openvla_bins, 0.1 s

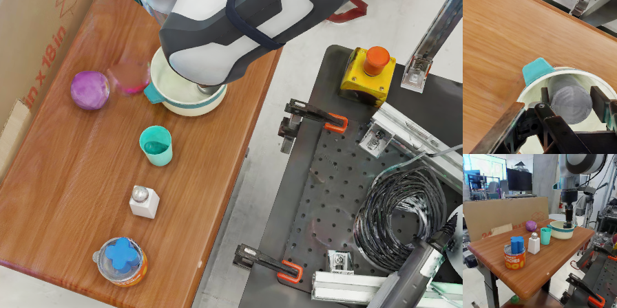R -33 -140 910, 15 32 94, 13 93 -34, 48. Camera 870, 0 -34 -94

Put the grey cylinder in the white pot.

127 128 126 128 128 128 162
